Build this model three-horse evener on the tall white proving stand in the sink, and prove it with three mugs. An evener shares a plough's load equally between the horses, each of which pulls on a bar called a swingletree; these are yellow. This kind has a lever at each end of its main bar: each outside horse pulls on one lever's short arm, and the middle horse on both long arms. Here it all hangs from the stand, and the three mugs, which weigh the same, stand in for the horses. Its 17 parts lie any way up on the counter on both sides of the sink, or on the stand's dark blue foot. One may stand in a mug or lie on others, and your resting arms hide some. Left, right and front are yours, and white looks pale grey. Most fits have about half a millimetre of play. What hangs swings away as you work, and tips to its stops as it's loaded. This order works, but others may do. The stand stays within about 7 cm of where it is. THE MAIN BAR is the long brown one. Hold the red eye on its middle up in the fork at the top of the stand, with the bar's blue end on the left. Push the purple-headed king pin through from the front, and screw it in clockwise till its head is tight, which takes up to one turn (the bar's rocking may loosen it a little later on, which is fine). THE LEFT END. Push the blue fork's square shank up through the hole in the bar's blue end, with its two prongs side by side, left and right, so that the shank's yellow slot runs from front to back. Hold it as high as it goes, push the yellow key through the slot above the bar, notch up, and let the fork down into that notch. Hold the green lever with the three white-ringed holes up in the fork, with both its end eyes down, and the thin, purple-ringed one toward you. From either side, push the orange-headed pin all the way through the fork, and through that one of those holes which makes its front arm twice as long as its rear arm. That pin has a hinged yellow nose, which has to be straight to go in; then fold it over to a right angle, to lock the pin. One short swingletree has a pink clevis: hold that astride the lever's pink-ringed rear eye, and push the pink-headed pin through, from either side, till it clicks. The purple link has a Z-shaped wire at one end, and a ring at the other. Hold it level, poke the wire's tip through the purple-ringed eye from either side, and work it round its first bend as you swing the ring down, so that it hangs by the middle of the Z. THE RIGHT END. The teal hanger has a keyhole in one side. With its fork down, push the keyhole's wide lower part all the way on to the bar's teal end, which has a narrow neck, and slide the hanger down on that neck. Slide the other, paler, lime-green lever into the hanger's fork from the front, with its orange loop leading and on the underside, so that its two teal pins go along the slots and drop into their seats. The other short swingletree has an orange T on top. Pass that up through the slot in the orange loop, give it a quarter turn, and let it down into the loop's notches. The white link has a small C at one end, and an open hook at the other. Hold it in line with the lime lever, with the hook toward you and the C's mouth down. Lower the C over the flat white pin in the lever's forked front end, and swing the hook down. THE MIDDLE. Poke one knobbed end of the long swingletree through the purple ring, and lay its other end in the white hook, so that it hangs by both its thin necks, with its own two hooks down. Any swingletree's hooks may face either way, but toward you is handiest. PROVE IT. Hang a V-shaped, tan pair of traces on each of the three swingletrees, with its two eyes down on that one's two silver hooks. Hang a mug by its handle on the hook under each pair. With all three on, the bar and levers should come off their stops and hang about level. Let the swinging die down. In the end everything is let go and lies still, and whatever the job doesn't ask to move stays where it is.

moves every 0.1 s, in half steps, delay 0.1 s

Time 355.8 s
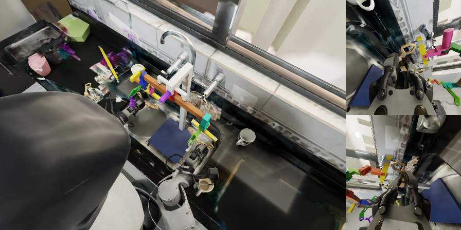C564 R535706312559502581519597484007e521700190 L464707374566498575525406476007e348689297

R490506510505502496494 L510500497505498496494
R493504510506502498494 L512500496505500496494
R495504506 L507500500
hold
